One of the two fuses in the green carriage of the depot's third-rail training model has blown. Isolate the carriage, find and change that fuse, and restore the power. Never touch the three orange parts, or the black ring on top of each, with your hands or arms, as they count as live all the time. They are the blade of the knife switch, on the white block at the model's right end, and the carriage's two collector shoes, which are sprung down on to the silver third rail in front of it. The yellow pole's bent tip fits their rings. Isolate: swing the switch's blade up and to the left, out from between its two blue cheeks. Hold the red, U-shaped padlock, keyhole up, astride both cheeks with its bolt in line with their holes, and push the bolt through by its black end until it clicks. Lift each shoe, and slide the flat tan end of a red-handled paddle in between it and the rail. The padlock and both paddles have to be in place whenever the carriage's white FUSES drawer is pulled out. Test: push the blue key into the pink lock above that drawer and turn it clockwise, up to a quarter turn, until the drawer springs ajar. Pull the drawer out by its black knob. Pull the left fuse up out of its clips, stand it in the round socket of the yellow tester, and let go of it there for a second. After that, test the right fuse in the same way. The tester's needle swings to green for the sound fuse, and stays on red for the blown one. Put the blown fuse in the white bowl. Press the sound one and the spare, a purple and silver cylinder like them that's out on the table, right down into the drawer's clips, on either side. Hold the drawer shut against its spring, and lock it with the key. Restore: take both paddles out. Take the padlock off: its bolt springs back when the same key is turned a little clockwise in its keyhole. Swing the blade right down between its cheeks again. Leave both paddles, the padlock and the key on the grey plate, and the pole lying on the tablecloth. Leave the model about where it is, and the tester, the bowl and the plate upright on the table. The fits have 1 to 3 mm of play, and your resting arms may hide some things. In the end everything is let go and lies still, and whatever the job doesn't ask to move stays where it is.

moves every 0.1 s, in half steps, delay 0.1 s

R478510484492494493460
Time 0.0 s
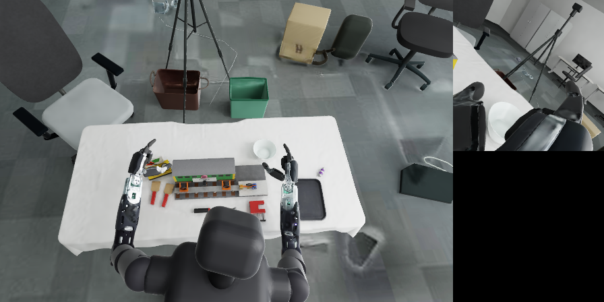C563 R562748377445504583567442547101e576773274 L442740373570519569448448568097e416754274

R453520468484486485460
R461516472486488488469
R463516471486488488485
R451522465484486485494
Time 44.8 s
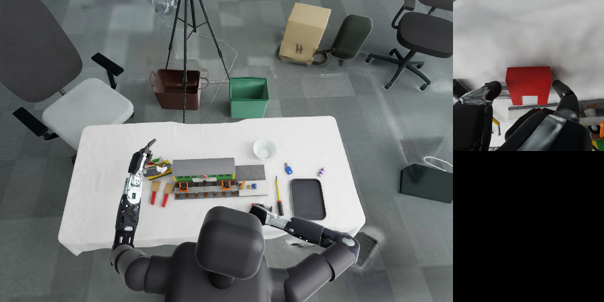C563 R547795323507585552401500513067e613732278 L442740373570519569448448568097e416754274

R500504493535500493500
R497504492535498496500
R497504492533498497500
R498504494535500496500
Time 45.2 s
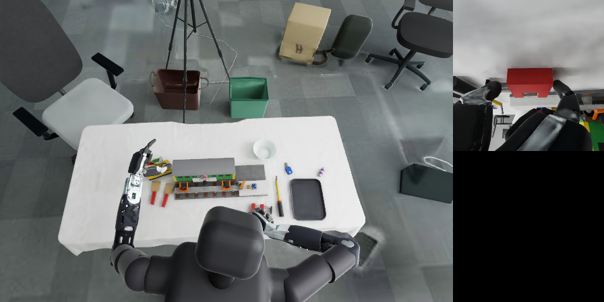C563 R547795322510570571401501513067e613734276 L442740373570519569448448568097e416754274

R497504492534500495500e498526487
R497504492534500495500e496528485
R500506493535502496500
R501508494534500495500
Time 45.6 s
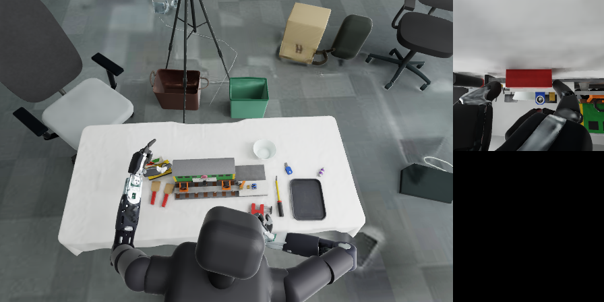C563 R547795321512544589401501513067e612738274 L442740373570519569448448568097e416754274

R499506496518500497500
R500504497
hold
hold
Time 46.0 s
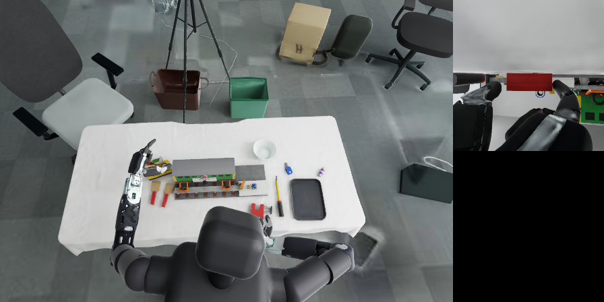C563 R547795321513537592401501513067e611741274 L442740373570519569448448568097e416754274

R497506500
R497512500
R499508498498500501460
R499504498500500500460
R500502500500500500460
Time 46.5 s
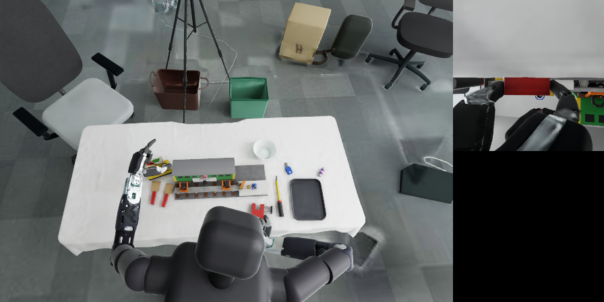C563 R547797321513537592401501513055e611741274 L442740373570519569448448568097e416754274

R500500500500500500460
R500500500500500500460
R500482500487500502490
R500464500472500503490
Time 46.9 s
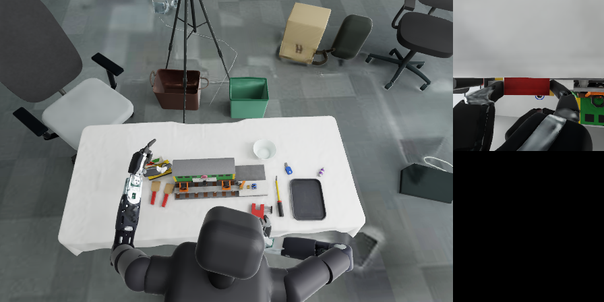C563 R547796321513541590401501514055e611740274 L442740373570519569448448568097e416754274

R500462503468500504490
R499468506468500507490
R499472506465498507490e510478493
R499472506465498507490e508482494
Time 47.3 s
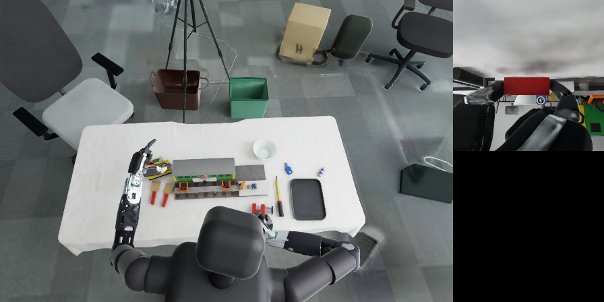C563 R547791321511562578401501513055e614734274 L442740373570519569448448568097e416754274

R499474506465500507490
R499472506465500504490
R499472506466500505490
R500474507466500505490
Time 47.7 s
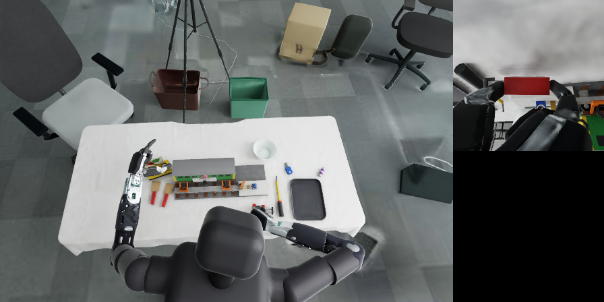C563 R547786321508584554401501513055e615731274 L442740373570519569448448568097e416754274

R502480509464500505490
R502484509464500505490
R499488508466500505490
R500492507466500505490
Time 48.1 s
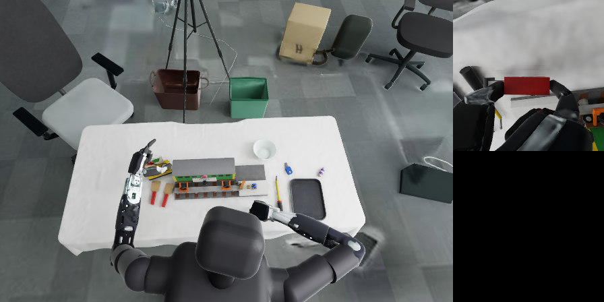C563 R547783321504596528401500512055e614730277 L442740373570519569448448568097e416754274

R500494507464500505490
R500496507465500504490
R499496508465500504490
R500496507464500505490
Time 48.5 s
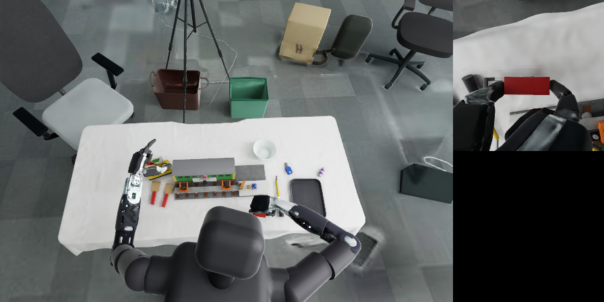C563 R547783321501600503401500512055e612731281 L442740373570519569448448568097e416754274

R500496507464500505490
R499496506464500505490
R499498506464500505490
R499500506464500505490e479480539
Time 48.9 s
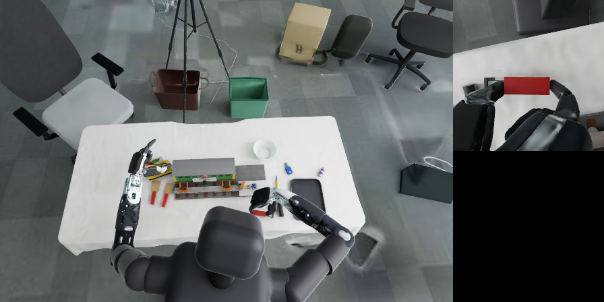C563 R547782322496596471401500512055e608731287 L442740373570519569448448568097e416754274

R499500506481500502490e488478527
R502496506
R500498503
hold
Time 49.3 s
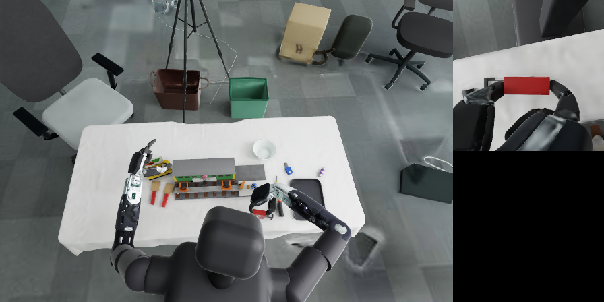C563 R547783323495593463401500512055e606730290 L442740373570519569448448568097e416754274

R498506501500498497490
R498512501502496496490
R497508500
R499508498e495476514
R500510500e495472516
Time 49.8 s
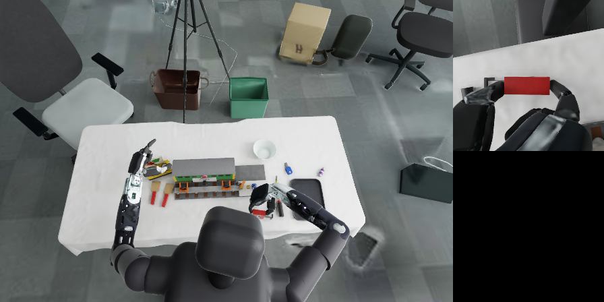C563 R547784322497593463401501511055e605730291 L442740373570519569448448568097e416754274

R504502505502500496525
R501498502502500499525
R500500500500500500519
R500500500500500500506
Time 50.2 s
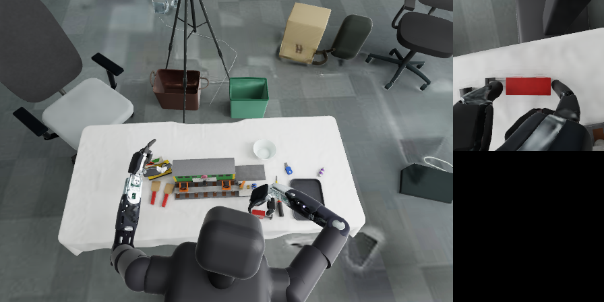C563 R547785323498593464401502511066e605727293 L442740373570519569448448568097e416754274

hold
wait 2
R500500500516500498500
R499500498532500496500
R499500496536500498500
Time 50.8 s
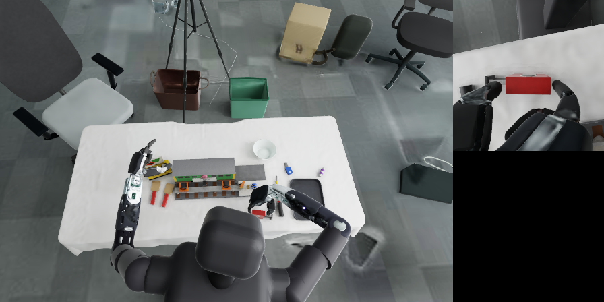C563 R547785323500597476401503511067e606726291 L442740373570519569448448568097e416754274

R501500494536500498500
R501500494536500495500
R499500496536500495500
R499500496536500498500
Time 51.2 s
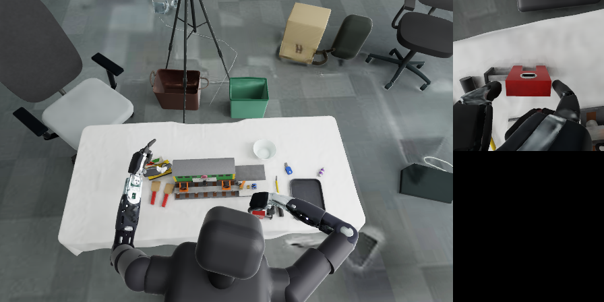C563 R547785323503600504401503512067e610724286 L442740373570519569448448568097e416754274

R501502494536500498500
R502502493535500496500
R501502494535498496500
R500502493536498495500
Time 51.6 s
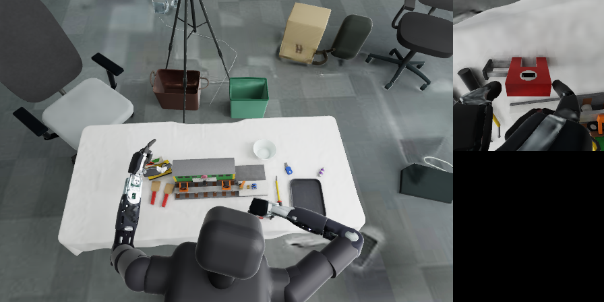C563 R547785323506595531401502512067e613723282 L442740373570519569448448568097e416754274

R500502493536500495500
R500502493535500496500
R501504494535500496500
R502504493535500496500
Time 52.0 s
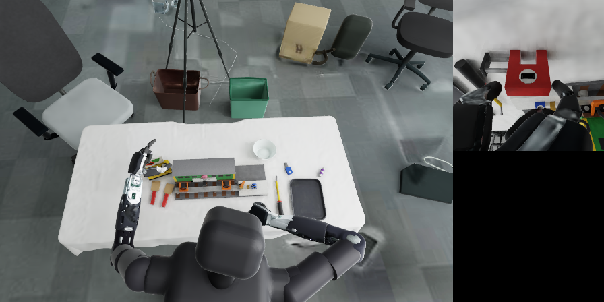C563 R547785322508582557401501512067e614723280 L442740373570519569448448568097e416754274

R501504492535500496500
R500504493535500496500
R500504493535500496500e500524490
R498504494519500498500e501518492
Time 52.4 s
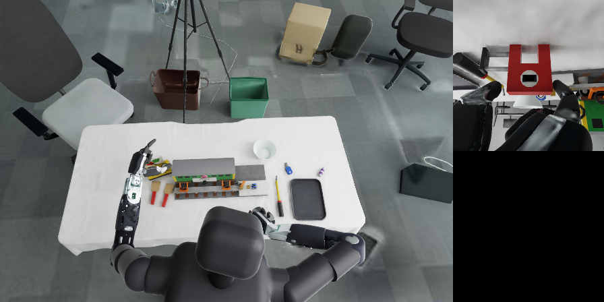C563 R547785322510565575401501513067e614725278 L442740373570519569448448568097e416754274

R498504494
hold
hold
hold
R499500498500500500492
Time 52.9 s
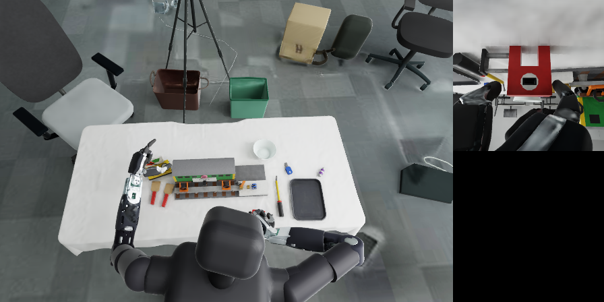C563 R547786321511562578401501513067e614727278 L442740373570519569448448568097e416754274

R499500498500498500492
R499500498500498500460
R500500500500498500460
R500500500500498500460
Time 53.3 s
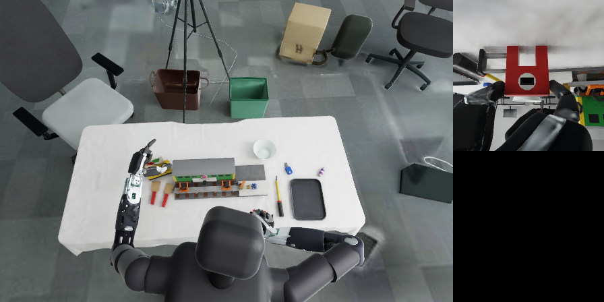C563 R547786321510562578401501512055e614727278 L442740373570519569448448568097e416754274

R502500499500500500460
R502500499500500500460
R500476500
R500450500
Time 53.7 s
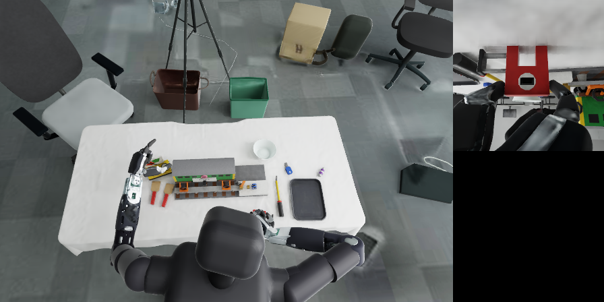C563 R547784321510562578401501512055e615726277 L442740373570519569448448568097e416754274

R500462503
R500488503
hold
hold
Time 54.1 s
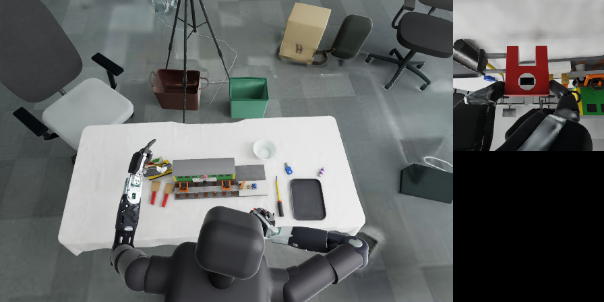C563 R547780321510562578401501512055e616723276 L442740373570519569448448568097e416755274

R506496508492508509490 L526512491505502514460
R513494518482514516490 L551524481511502524460
R514494519487512512490 L545522481509502518460
R512496519487514512490 L545524481509504521460
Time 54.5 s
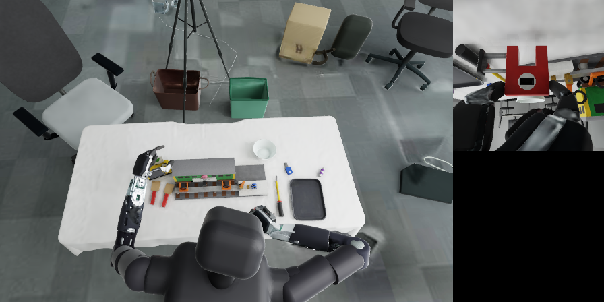C563 R548779322509569572402495518055e616722275 L448742371569523569454439565051e416755273

R513496520483516518490 L553528477511504527462
R513494518488512514490 L545522481507502520484
R514496519487512512490 L545522481507502520500
R514498522482516516490 L556526478512504526500
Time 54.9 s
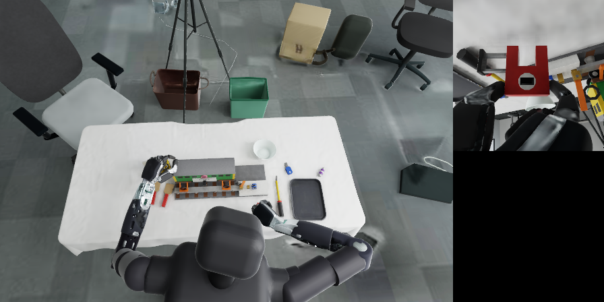C563 R551778326507578562405486529055e617721274 L458748367565530570469427561000e417757271

R514498519487514512490 L544522482510504520500
R513498518488512514490 L544522482507502520500
R514498519483516518490 L554528479511502527500
R513498518487514512490 L545520481509504518500
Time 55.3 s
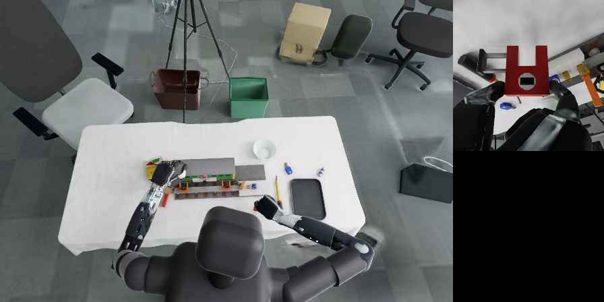C563 R553778330504586551411479541055e617721273 L469753363560536572485418555000e418757270

R513498518487512512490 L545520481509504518500
R516498521483516518490 L556526478512502526500
R513498518487512512490 L545520481507502520500
R513500518485512514490 L545520481507504520500
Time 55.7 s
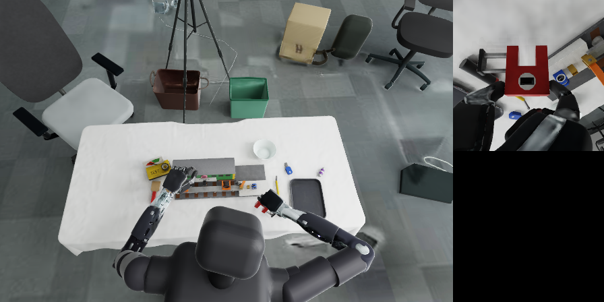C563 R556777333499591542418476551055e617721273 L478757359555540573498413549000e419758270

R513502520482516519490 L555524481512504526500
R512500519488514514490 L548518484510504520500
R510502517487512512490 L547518482510504520500
R513502520480516517490 L556524478512504526500
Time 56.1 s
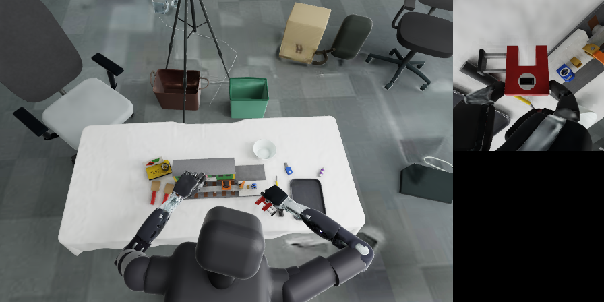C563 R558778336492595531426474562055e617722273 L487762356549544576515410542000e421759271

R513502518485514514490 L548518481507504520500
R513502518488512514490 L547520482509502521500
R513504520483516518490 L555526481512502526500
R510502517487514512490 L550520483507504520500
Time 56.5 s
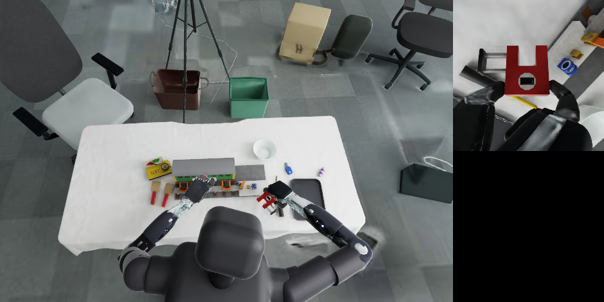C563 R560778340483596520437474573055e616724274 L498767352542546578532412535000e424760274

R512504516485512514490 L547518482509504521500
R514504519482514519490 L556524478512504526500
R513504518487512512490 L547518482509504518500
R512504516487514512490 L548518484510502520500
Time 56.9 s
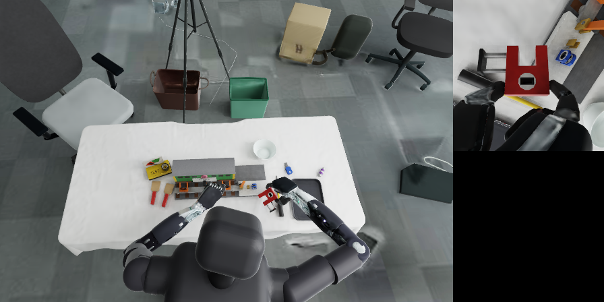C563 R562779343475596513445475580055e615726275 L506771348537547580545416529000e427760277

R513506520480516517490 L555526481512502526500
R512506516485512514490e494522505 L550518483507504520500
R510506517486512515490e492522503 L548518484509504521500
R513508518482516519490 L557524479512504526500
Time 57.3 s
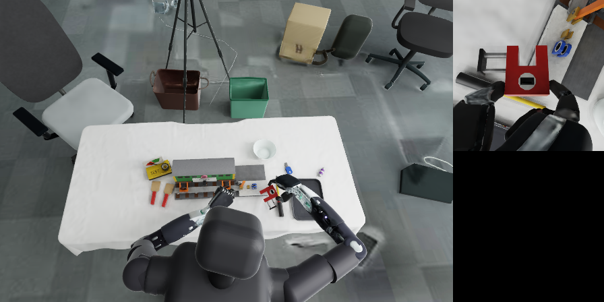C563 R565780346464593503456480588055e614729277 L517777344529547584561424522000e434761281

R512506516485514514490 L550518480509504518500
R512508516485514514490 L548518481510504520500
R513510520482516516490 L557524479513504528500
R512508516487512512490 L550518480509504521500
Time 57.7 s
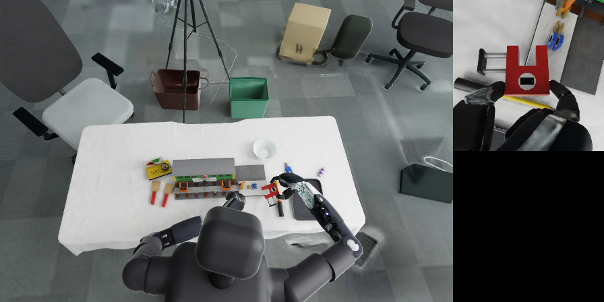C563 R567781349455589497467486593055e613732278 L526781341523545586572433516000e441762285

R510508517485512514490 L551518481507504520500
R513510520480516517490 L555524481512502526500
R510508517486514515490 L548516481510504520500
R500508513493512510490 L542514483508504517500
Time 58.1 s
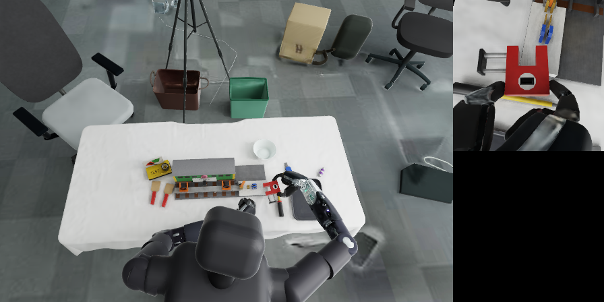C563 R569783353445583492477495597055e610735281 L536785337517542589583445510000e451762288

R494512509493512508490 L539516485508502517500
R493512508494510505490 L538512484506502515500
R496510508495510504490 L530510487505502514500
R496508508496508505490 L524508492504502509500e525488516
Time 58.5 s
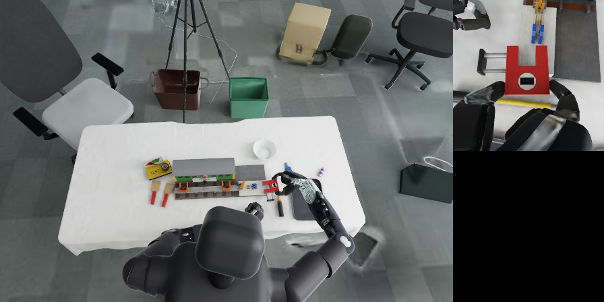C563 R568785355440580492485499599055e609737282 L544789334513540591590456506000e459761289

R494508505497508502490 L514504495e513490518
R490508503498508501490 L506498501
R488508501
R488506501500504500490
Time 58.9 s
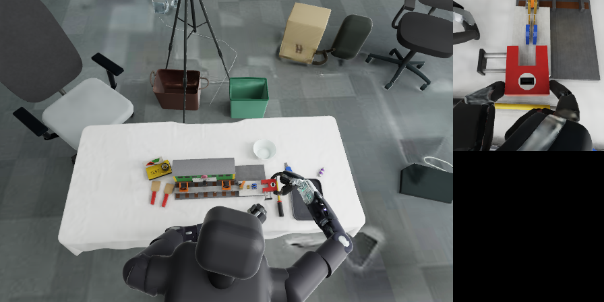C563 R566786355439579494489500599055e608738282 L545789333513539591590458505000e461760291

R490506503
R490506500500504500490
R491508502
R494506499
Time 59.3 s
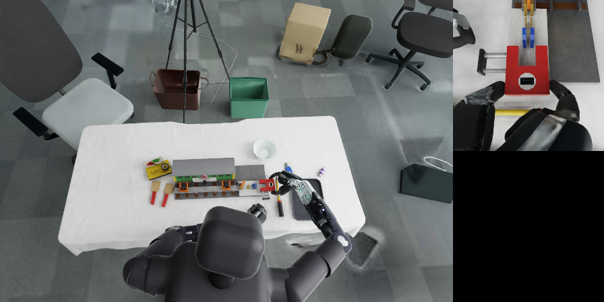C563 R564787356439579496492500600055e608739282 L545789334513539591590458505000e461760291

hold
hold
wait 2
R496502501
R490502500
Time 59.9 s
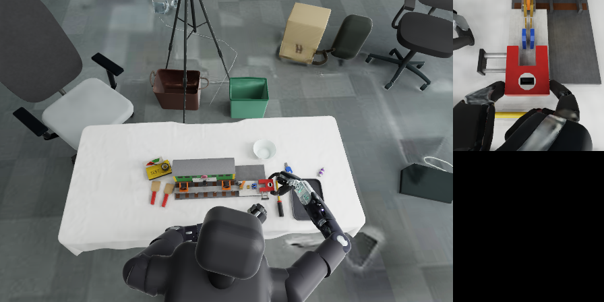C563 R564788356439579496493500600055e607740282 L545789334513539591590458505000e461760291

R487502500
R487500500
R486500498
R484500499
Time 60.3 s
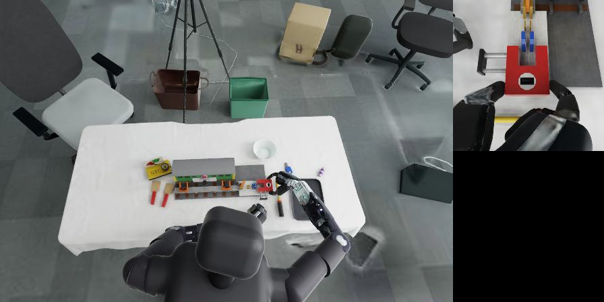C563 R562788356439579496493500600055e607740283 L545789334513539591590458505000e461760291

R484500499
R486500498
R487500500
R487500500
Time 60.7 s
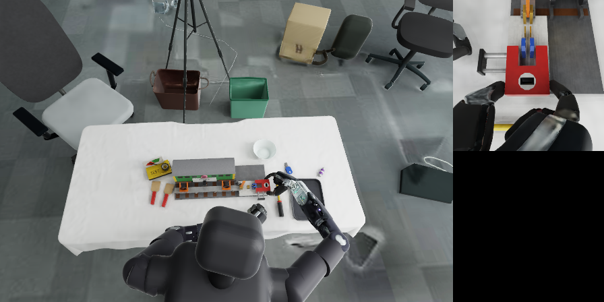C563 R559788355439579496493500600055e607741283 L545789334513539591590458505000e461760291

R486500498
R484498499
R490498500
R496498501
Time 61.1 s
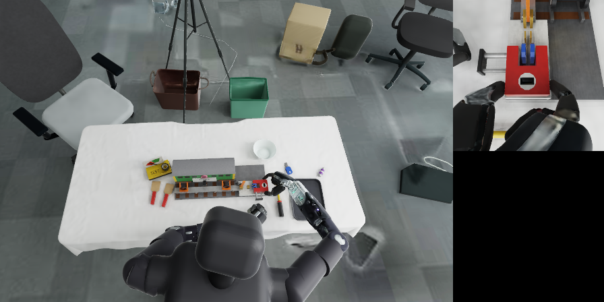C563 R557788355439579495493500600055e606741283 L545789334513539591590458505000e461760291

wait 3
L500500503
L499500508
L500500513
L497500510
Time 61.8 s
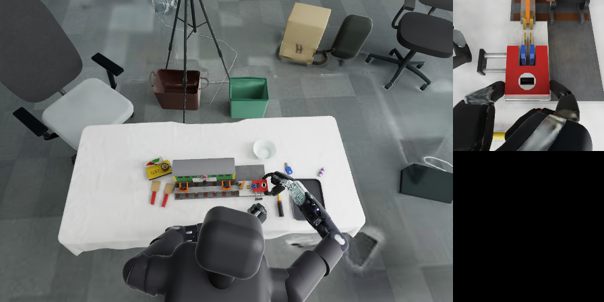C563 R556788355439579496493500600055e606741283 L545789335513539591591458505000e461760291

L499498508
L498498511
L498500514
L497500510
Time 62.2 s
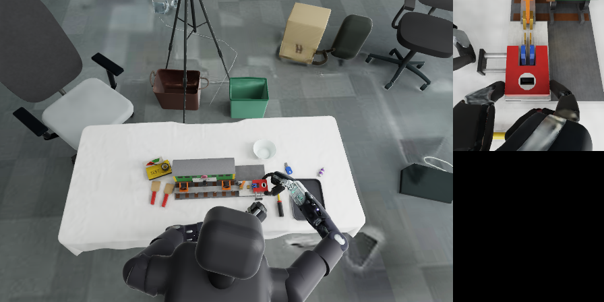C563 R556788355439579496493500600055e606741283 L546789336513539591590458505000e462759292

L497500510
L497500512
L496500515
L496500511
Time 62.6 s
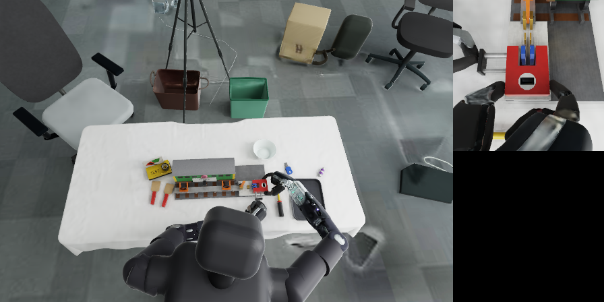C563 R556788355439579496493500600055e606741283 L546789338513539591590458505000e462759292

L497500510
L497500512
L496500515
L497500512
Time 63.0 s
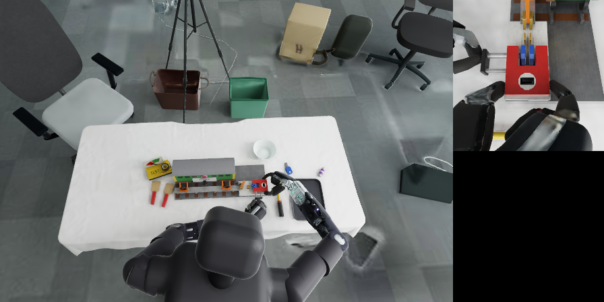C563 R556788355439579496493500600055e606741283 L546789339513539591590458505000e462759293

L495500514
L500500500
L500500500
hold
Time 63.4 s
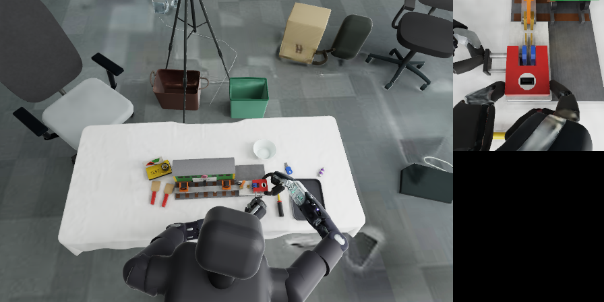C563 R556788355439579496493500600055e606741283 L546789340513539591590458505000e462758293

hold
hold
L496500495
L497500490
L498500487
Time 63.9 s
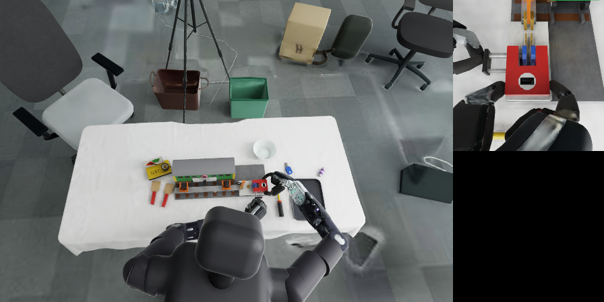C563 R556788355439579496493500600055e606741283 L546789339513539591590457505000e462759293

L497502490
L496502491
L496502491
L496502495
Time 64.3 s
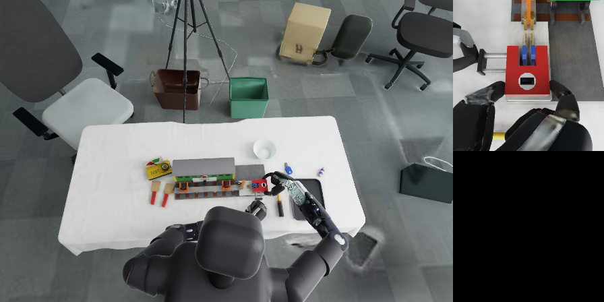C563 R556788355439579496493500600055e606741283 L545789337513539591590457505000e462759292

hold
R497500500
R494500499
R496500498
hold
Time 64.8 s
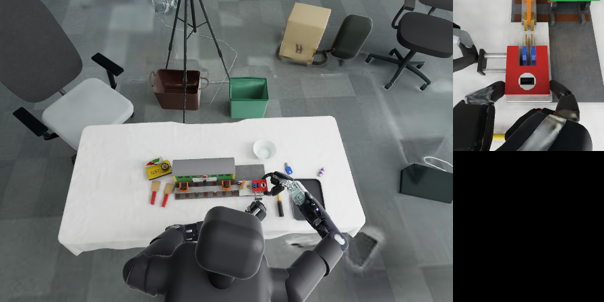C563 R556788355439579496492500600055e606741284 L545789337513539591590457505000e461759292

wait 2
R501500502 L501500504
R500502503 L500500510
L500500513
L500498510
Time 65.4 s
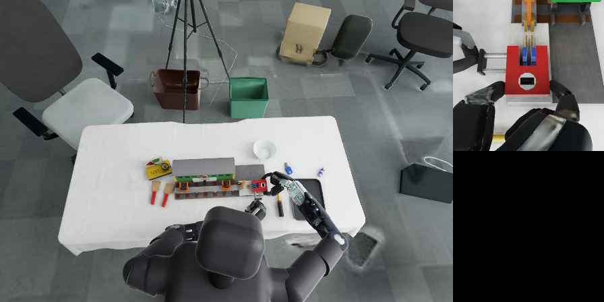C563 R556788355439579495492500600055e606741284 L545790337513539591590458505000e461759292

L500498510
L500498513
L499498516
L498498511
